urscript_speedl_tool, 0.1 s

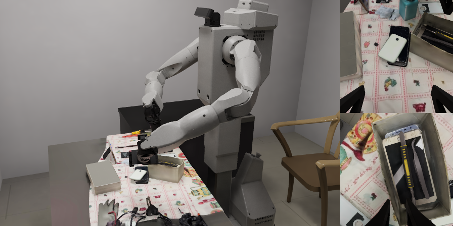R -37 776 1576, 27 95 -17, -56 1 -83, 20. L -124 736 1369, -11 67 74, 99 0 15, 81. Camera 913, 0 34 94, 100 0 0

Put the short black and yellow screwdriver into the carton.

speedl(in_tool([-0.106, -0.078, -0.019, -0.12, 0.20, 0.48]), a=5) # right
rq_move(200) # right
speedl(in_tool([0.000, 0.000, 0.000, 0.00, 0.00, 0.00]), a=5) # left
rq_move(26) # left
